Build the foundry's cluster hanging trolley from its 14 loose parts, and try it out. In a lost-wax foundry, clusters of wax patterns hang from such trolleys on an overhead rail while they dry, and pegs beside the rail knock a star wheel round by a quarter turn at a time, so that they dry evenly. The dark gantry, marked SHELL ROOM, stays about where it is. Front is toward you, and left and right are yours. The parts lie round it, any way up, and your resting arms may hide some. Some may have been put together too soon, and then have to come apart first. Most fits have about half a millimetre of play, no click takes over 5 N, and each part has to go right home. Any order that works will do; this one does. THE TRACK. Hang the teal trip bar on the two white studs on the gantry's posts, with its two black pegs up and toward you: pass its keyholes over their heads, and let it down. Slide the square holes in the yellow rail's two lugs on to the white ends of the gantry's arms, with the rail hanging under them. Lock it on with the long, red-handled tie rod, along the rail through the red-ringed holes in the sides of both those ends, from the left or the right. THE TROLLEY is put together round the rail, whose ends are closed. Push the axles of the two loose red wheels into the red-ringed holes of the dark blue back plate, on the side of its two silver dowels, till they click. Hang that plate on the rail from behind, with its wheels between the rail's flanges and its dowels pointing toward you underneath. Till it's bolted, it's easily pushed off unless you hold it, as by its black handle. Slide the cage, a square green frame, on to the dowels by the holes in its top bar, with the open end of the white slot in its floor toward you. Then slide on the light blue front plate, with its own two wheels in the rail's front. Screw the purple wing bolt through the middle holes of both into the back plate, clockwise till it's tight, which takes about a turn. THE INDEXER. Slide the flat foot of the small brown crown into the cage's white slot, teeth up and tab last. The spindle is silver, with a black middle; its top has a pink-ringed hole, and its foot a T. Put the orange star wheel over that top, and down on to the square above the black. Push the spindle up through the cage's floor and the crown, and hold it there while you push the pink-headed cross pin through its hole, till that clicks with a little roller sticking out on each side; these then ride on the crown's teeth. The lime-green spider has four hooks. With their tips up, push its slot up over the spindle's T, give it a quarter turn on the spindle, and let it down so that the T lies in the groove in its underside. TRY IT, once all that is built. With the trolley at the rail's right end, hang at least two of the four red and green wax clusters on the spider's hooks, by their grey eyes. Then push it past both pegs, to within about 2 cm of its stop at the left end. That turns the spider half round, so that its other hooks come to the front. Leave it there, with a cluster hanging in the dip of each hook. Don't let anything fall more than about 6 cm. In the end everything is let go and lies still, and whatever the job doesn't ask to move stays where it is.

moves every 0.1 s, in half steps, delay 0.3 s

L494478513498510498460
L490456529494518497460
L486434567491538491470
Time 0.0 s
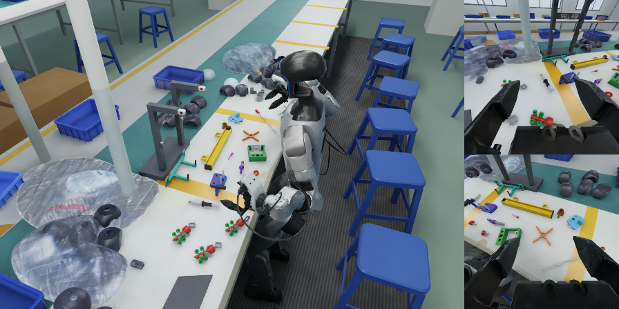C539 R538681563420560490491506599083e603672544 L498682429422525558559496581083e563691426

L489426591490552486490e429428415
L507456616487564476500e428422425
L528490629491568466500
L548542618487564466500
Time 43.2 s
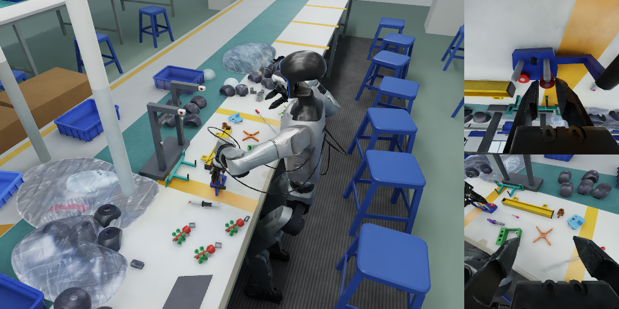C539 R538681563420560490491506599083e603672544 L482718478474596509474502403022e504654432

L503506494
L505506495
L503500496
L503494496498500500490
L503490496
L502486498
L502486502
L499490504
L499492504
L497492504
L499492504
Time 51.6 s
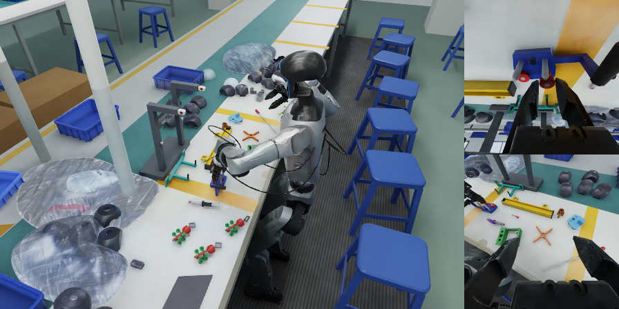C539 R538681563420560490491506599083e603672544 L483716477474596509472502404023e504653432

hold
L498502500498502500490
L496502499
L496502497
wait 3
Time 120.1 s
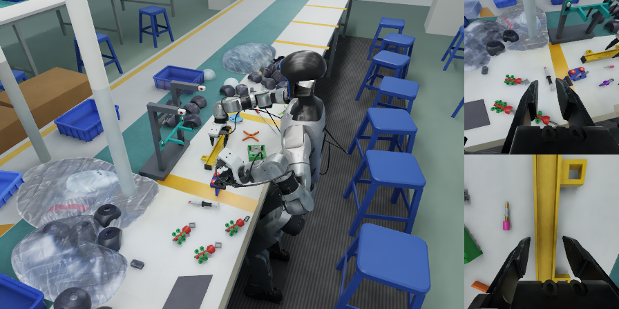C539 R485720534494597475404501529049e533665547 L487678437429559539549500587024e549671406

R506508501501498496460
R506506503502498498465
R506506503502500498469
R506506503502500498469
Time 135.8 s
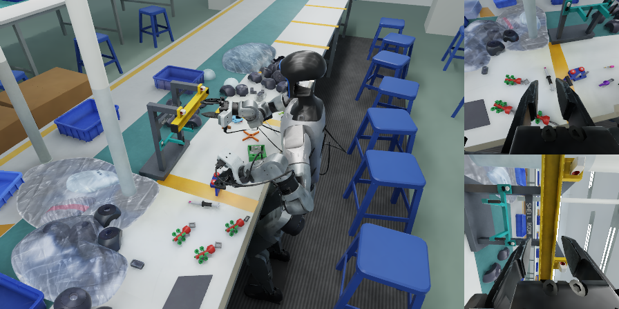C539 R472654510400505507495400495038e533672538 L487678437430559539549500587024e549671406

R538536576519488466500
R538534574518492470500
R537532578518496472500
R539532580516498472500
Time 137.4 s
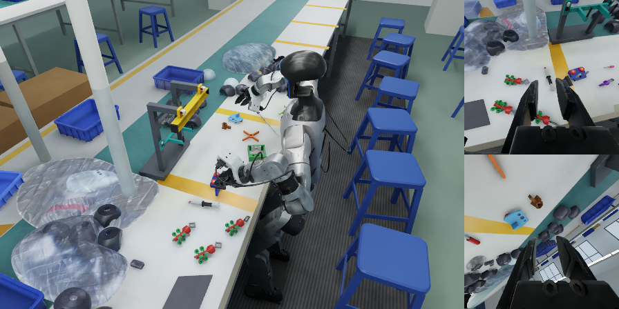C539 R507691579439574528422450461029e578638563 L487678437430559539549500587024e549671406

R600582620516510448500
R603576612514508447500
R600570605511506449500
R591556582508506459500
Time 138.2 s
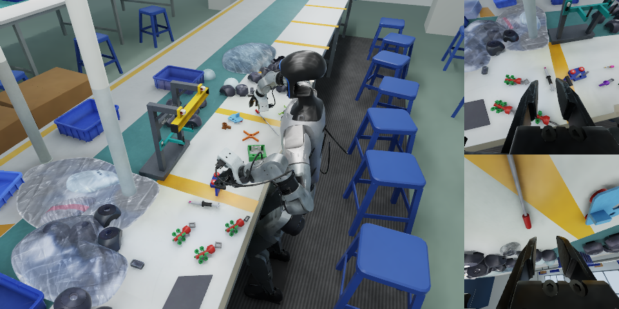C539 R528713611476588540408492462029e569654565 L487678437430559539549500587024e549671406

R517496510
R515496510
R513494510
R513496508
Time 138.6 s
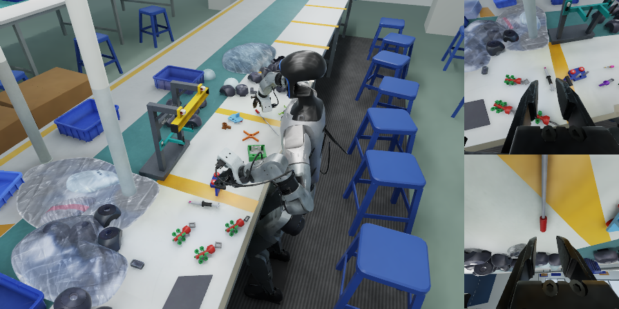C539 R532715614482589541407499462029e567655565 L487678437430559539549500587024e549671406

R509496507
R505498505
R502498502
hold
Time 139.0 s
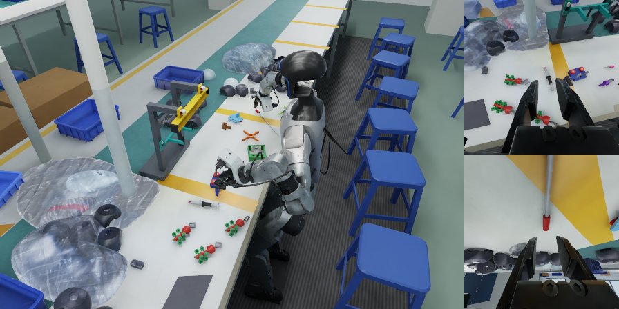C539 R533715615483589542407500463029e567655565 L487678437430559539549500587024e549671406

hold
hold
hold
R499512494500498502500
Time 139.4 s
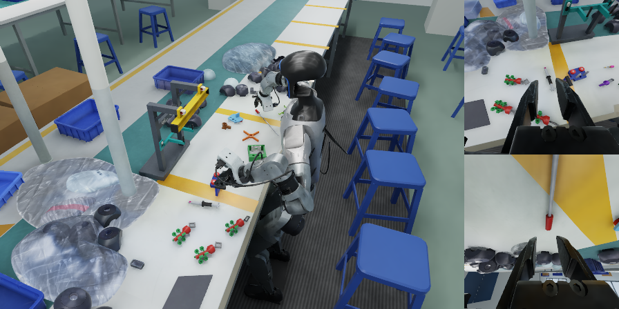C539 R534715615484589543407501464029e567655565 L487678437430559539549500587024e549671406

R498524486
R491534491497498504500
R482538497495498505500
R491534505
R508528511
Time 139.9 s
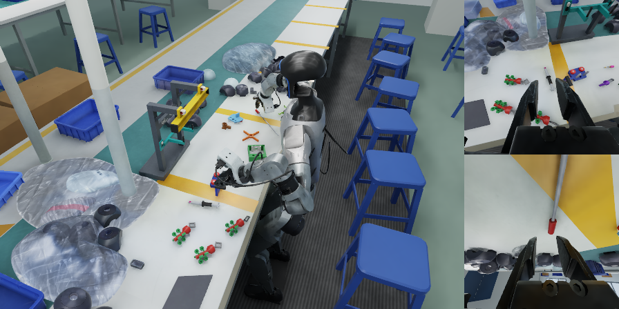C539 R534718614483589542407500463029e567656565 L487678437430559539549500587024e549671406

R509518505
R508512501
R506506499501500496472
R504506499501500496472
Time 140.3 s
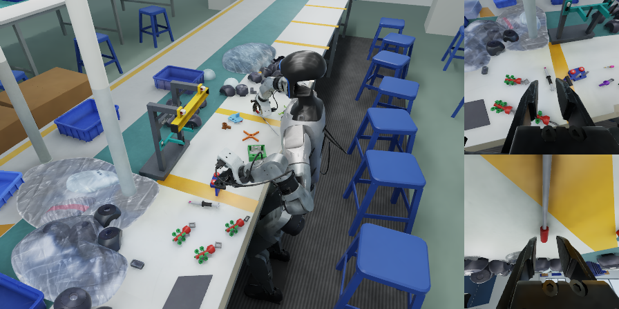C539 R532722615481589541407497463029e563659564 L487678437430559539549500587024e549671406

R501504496500498498485
R501504496498498498489
R501506496498498500490
R501506496498500498490
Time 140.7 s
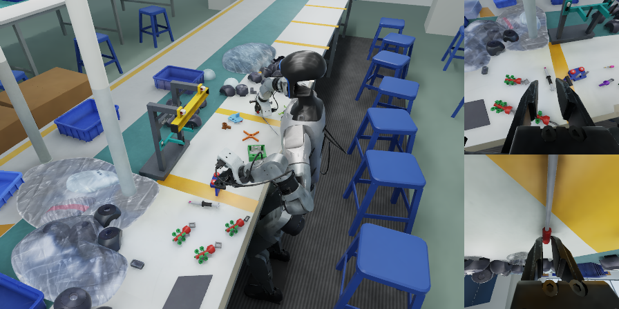C539 R533722616482589542407499463011e562659564 L487678437430559539549500587024e549671406

R501504496
R501504496
R501504496
R502504498
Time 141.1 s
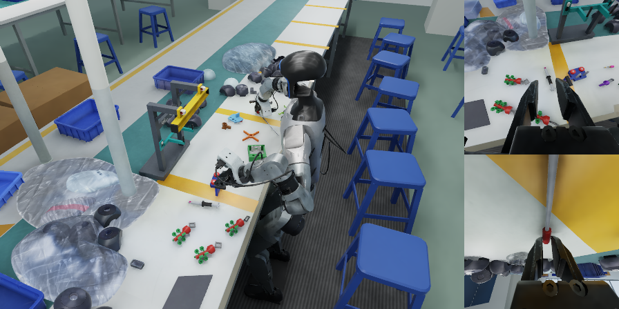C539 R532722615482589542407499463011e562659564 L487678437430559539549500587024e549671406

R502504498
R502504498
R501504496
R501504496
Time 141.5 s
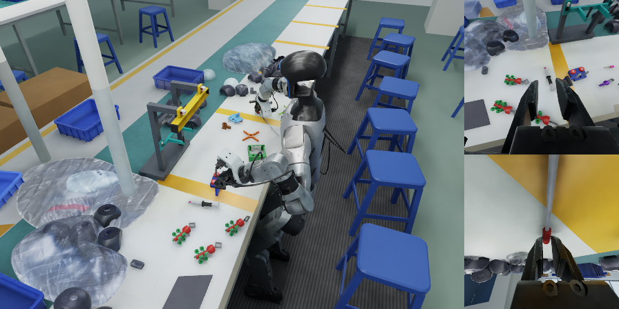C539 R532722615483589542407499463011e562659564 L487678437430559539549500587024e549671406

R498492498
R500482498
R502460500
R497438506
R491434507503502507490
R490446503501500506490
R490466501501500506490
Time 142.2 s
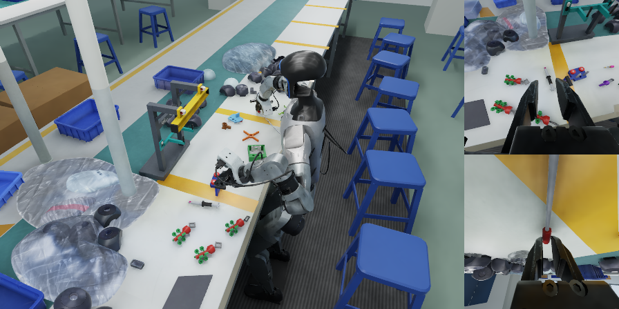C539 R534719615485590542407502462011e564657565 L487678437430559539549500587024e549671406

R492478503
R491484505
R493484507
R495484507
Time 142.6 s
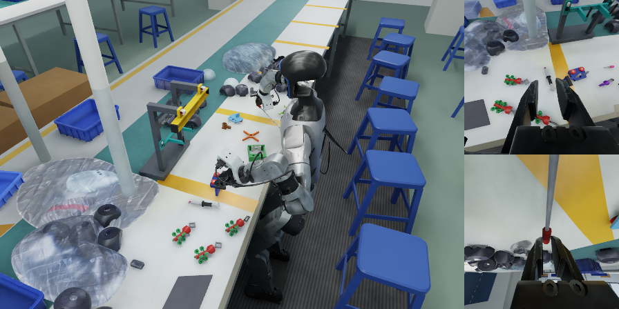C539 R534713615484590542407501462011e566653566 L487678437430559539549500587024e549671406

R493484507
R495490505
R497494504
R498496502
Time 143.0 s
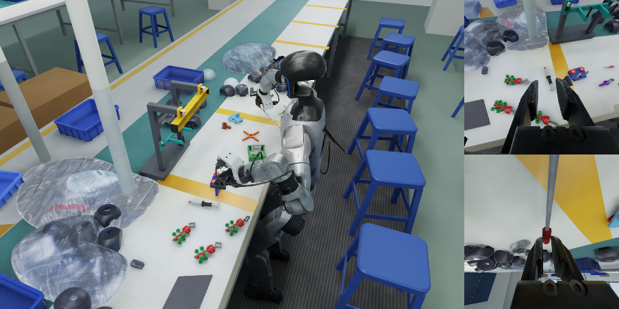C539 R533712615483589542407500462011e567653566 L487678437430559539549500587024e549671406

hold
hold
hold
hold
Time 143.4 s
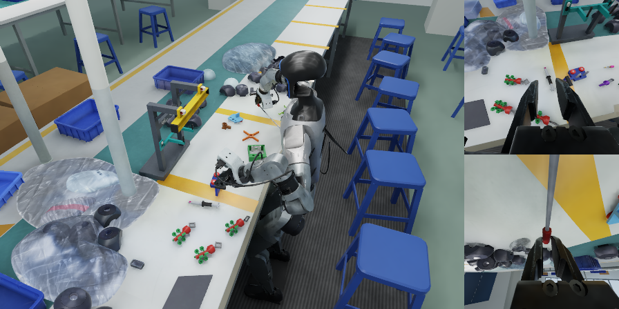C539 R533711615482589542407499462011e567652566 L487678437430559539549500587024e549671406

Re488476500
Re474454500
R508508499e458444496
R531524498495504491490e460462494
R541518508499508492490
R532498519502510498490
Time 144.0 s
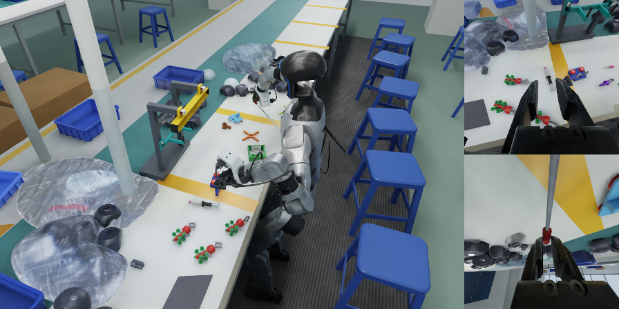C539 R528709614478588542409496459011e564648566 L487678437430559539549500587024e549671406

R500484516505508509490
R474476510504502515490
R469476508504500517490
R469474508504502517490
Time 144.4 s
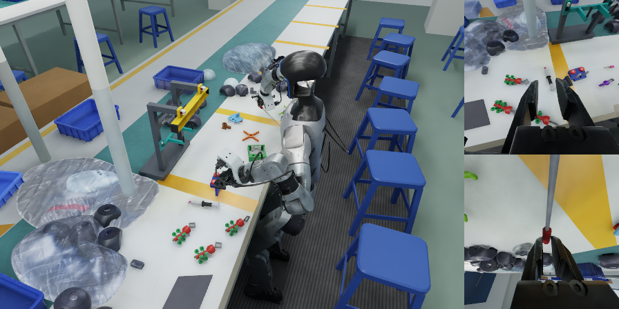C539 R536714614488591541408505462011e561645565 L487678437430559539549500587024e549671406

R477480507502502512490
R487488504501500506490
R497494504
R498496502
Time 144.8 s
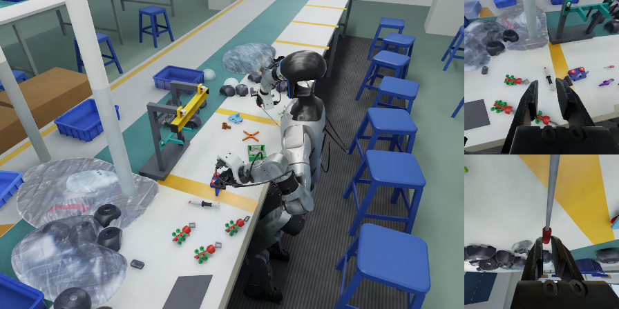C539 R534712615484590542407501463011e561644565 L487678437430559539549500587024e549671406

hold
hold
hold
R485478490499506508490
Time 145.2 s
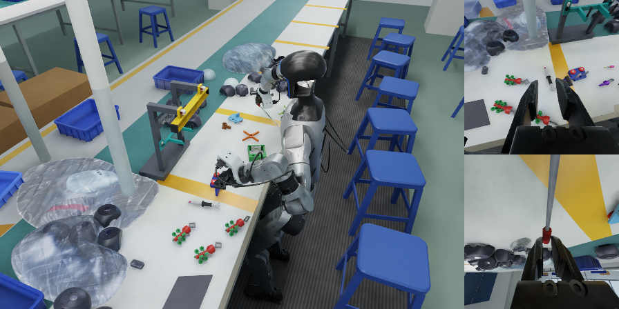C539 R533711616483589542407500463011e560643565 L487678437430559539549500587024e549671406

R475456480498514514490
R456422465498524526490
R442406455497528532490
R429392445497530538490
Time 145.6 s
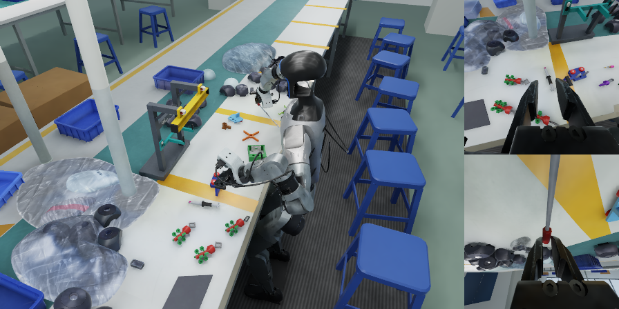C539 R532709615482589543406498465011e562642565 L487678437430559539549500587024e549671406

R422388440496530540490
R422382440496532542490
R422378440498534542490
R422374440498534542490
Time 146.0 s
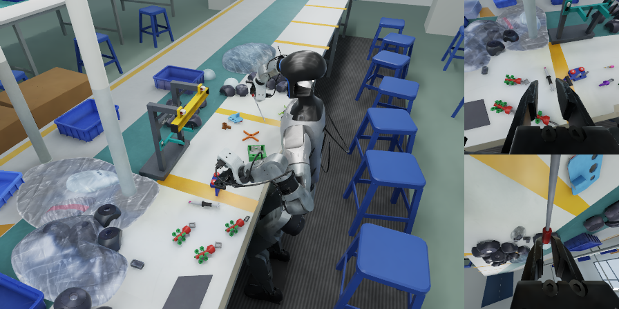C539 R522689608473584548404478484011e570633563 L487678437430559539549500587024e549671406

R421372442498534542490
R423370444498532544490
R425368445500532544490
R432376452500532542490
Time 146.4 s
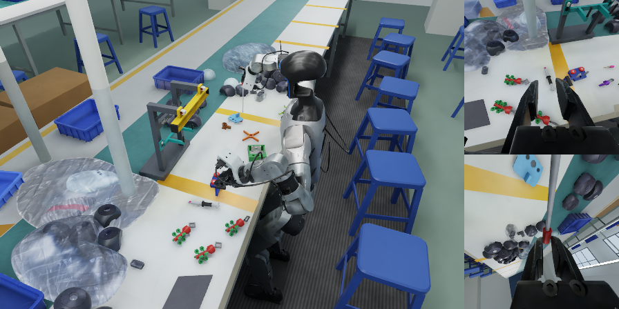C539 R510669599465577554410456505011e570630562 L487678437430559539549500587024e549671406

R436388456501530538490
R445416476502522529490
R449444489503512521490
R468468497503504510490
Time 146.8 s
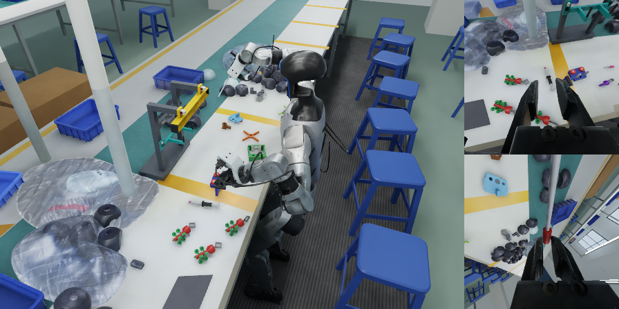C539 R499652591461570559422440519011e562628561 L487678437430559539549500587024e549671406

R482474497503502508490
R490478497505498507490
R491480493505496507490
R491482493505496507490
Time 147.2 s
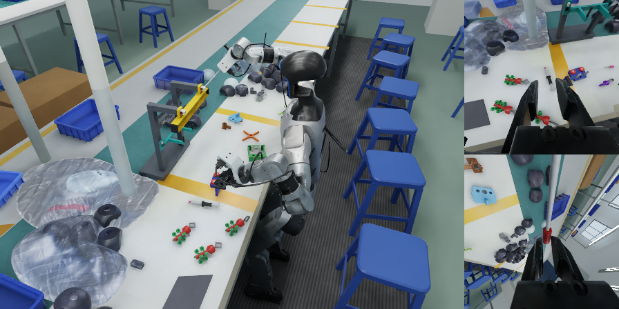C539 R492646589461567563429434526011e554626559 L487678437430559539549500587024e549671406

R491482495503496507490
R493484495503498505490
R495490495
R496494497
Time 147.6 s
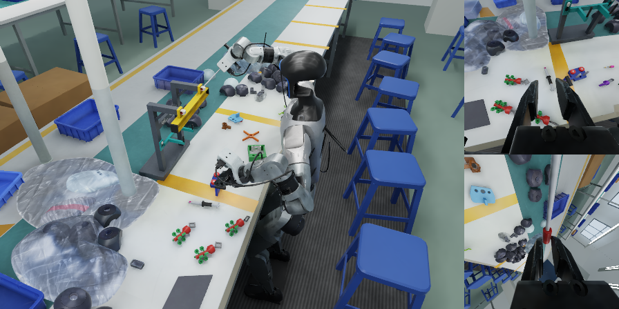C539 R492645589460566563430433526011e554626559 L487678437430559539549500587024e549671406

hold
hold
hold
hold
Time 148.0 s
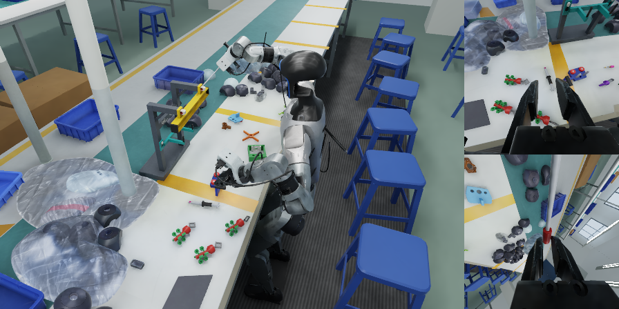C539 R491643589458565564431432524011e554625559 L487678437430559539549500587024e549671406

Re508474489
Re512448475
R506516503e510444471
R512538512495504489490
R512530512495504493490
R503508507
R496492499
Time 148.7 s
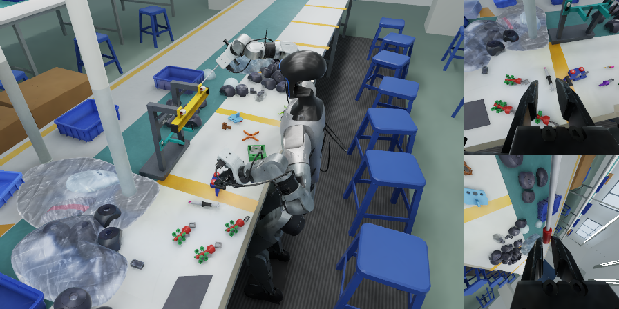C539 R490641588457564564432431523011e555619556 L487678437430559539549500587024e549671406

R496492497
R500494500
hold
hold
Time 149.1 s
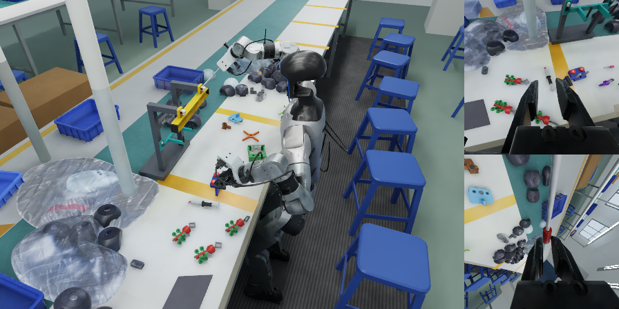C539 R491644589458566563431432525011e555618555 L487678437430559539549500587024e549671406

hold
hold
hold
R498500498
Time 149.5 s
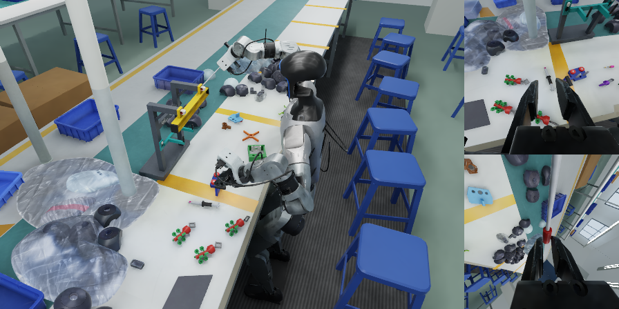C539 R491644589458565563431432525011e555618555 L487678437430559539549500587024e549671406

R497500495500498500490
R497500493500496500490
R497500493500494500490
R495500491500494500490
R497500492498494500490
R497500493
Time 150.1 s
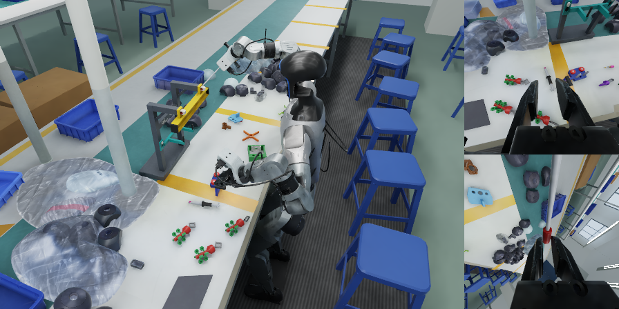C539 R491644588457565563431432524011e555618555 L487678437430559539549500587024e549671406

R497500495
hold
hold
hold
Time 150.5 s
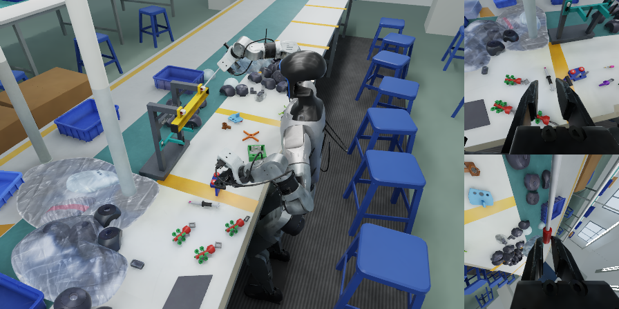C539 R491644587456566561430432523011e556618555 L487678437430559539549500587024e549671406

hold
hold
hold
hold
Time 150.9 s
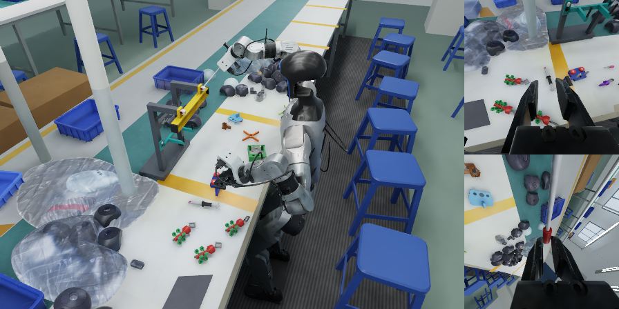C539 R490644587456566561430432522011e556618555 L487678437430559539549500587024e549671406

R502500498
R502500498
R503502496
R501500494
R499500492
R497498490
R497498492
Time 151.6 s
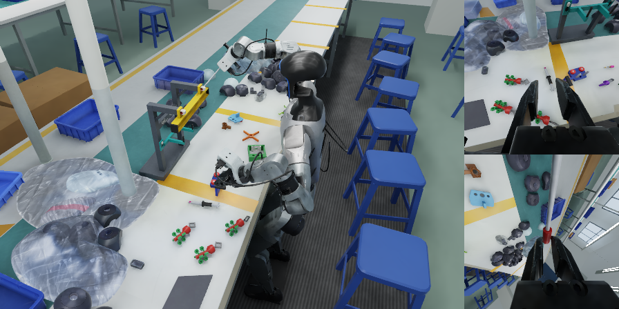C539 R491644587456566561430432523011e556618555 L487678437430559539549500587024e549671406

R497498490
R497498490
R497498490
R497496490
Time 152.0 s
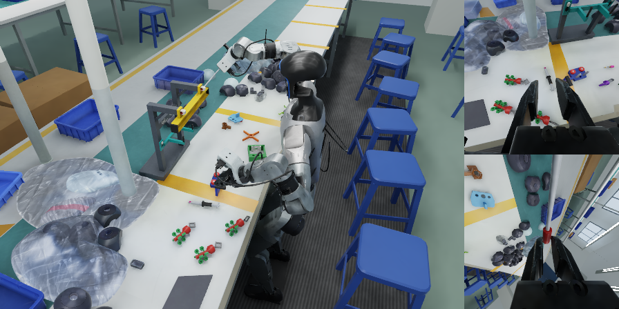C539 R490644586456566561430432523011e555618555 L487678437430559539549500587024e549671406

R495496489
R497498490
R497498490
R498500488
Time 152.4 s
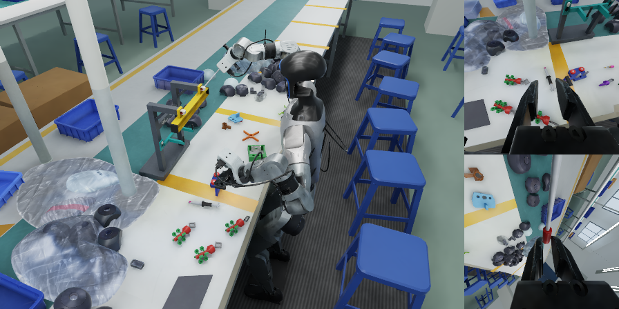C539 R490644585456566561430432523011e555617555 L487678437430559539549500587024e549671406

R497498490
R496498487
R496500487
R495500489
